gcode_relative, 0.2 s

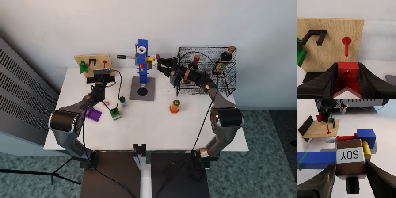R 419 -73 317, 43 90 -7, 3 6 100, 50. L 467 252 181, 93 5 -38, 5 -100 -1, 30. Camera -110 0 965, 46 -2 -89, 0 -100 2

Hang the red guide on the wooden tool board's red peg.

T1 G91 G1 X1.2 Y-3.0 Z-7.3 A-0.3 B0.1 C-0.4 S40.3
T2 G91 G1 X0.0 Y0.0 Z0.0 A0.0 B0.0 C0.0 S15.6
